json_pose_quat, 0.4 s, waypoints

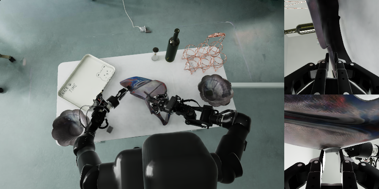R 376 -17 117, 51 74 -43, -82 57 0, 27. L 478 121 76, 68 -71 -18, -3 23 -97, 14. Camera 74 49 1166, 31 -1 -95, -8 -100 -1
{"right": {"position": [0.376, -0.017, 0.117], "rotation": [0.471, -0.392, 0.750, 0.248], "gripper": 0.027}, "left": {"position": [0.478, 0.121, 0.076], "rotation": [0.276, -0.236, 0.732, -0.576], "gripper": 0.014}}

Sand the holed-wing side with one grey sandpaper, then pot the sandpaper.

{"right": {"position": [0.390, -0.036, 0.112], "rotation": [0.476, -0.350, 0.767, 0.251], "gripper": 0.000}, "left": {"position": [0.473, 0.120, 0.066], "rotation": [0.270, -0.234, 0.744, -0.565], "gripper": 0.000}}
